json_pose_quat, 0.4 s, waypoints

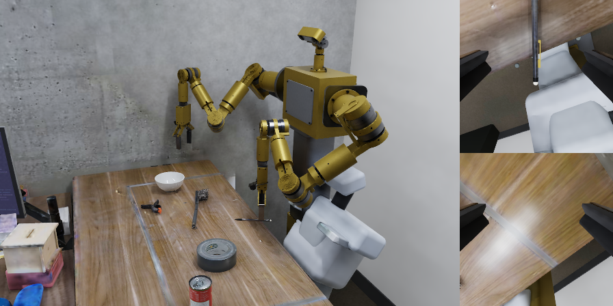R 432 -469 137, 2 0 -100, -71 -70 -1, 91. L 271 163 29, 0 0 -100, -41 -91 0, 90. Camera 939 1615 883, -32 -88 -34, -94 34 0
{"right": {"position": [0.432, -0.469, 0.137], "rotation": [0.002, -0.923, 0.385, -0.010], "gripper": 0.091}, "left": {"position": [0.271, 0.163, 0.029], "rotation": [0.002, -0.978, 0.208, 0.000], "gripper": 0.090}}

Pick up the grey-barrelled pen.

{"right": {"position": [0.433, -0.467, 0.138], "rotation": [0.002, -0.923, 0.384, -0.011]}, "left": {"position": [0.270, 0.164, 0.029], "rotation": [-0.001, -0.978, 0.207, -0.002], "gripper": 0.060}}
